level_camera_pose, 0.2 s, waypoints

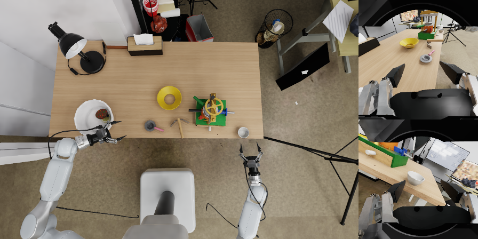R 427 1076 -7, -11 3 99, 89 -43 11, 91. L -322 1008 77, 85 37 37, 39 0 -92, 89. Camera 1127, 0 99 13, 100 0 0
R607769248489503599589457511091 L420752269585537537539500408089

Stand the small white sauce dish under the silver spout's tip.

R606768250478526594593477528092 L419752269585537536539500408091
